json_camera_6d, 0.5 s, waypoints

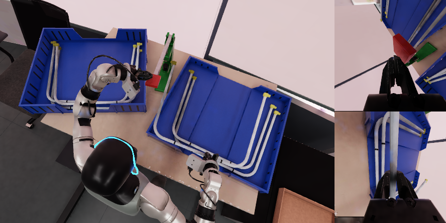R 171 191 824, 4 -32 95, 31 -90 -32, 13. L -67 -135 728, 83 0 56, -54 31 78, 0. Camera 964, 4 -40 -92
{"right": {"position": [0.171, 0.191, 0.824], "rotation": [-0.951, -0.303, -0.057, 0.305, -0.898, -0.317], "gripper": 0.013}, "left": {"position": [-0.067, -0.135, 0.728], "rotation": [0.179, 0.950, -0.256, -0.535, 0.313, 0.785], "gripper": 0.000}}

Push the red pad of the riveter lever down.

{"right": {"position": [0.129, 0.184, 0.836], "rotation": [-0.951, -0.302, -0.060, 0.305, -0.898, -0.317], "gripper": 0.000}, "left": {"position": [-0.067, -0.120, 0.753], "rotation": [0.171, 0.950, -0.260, -0.530, 0.311, 0.789], "gripper": 0.000}}
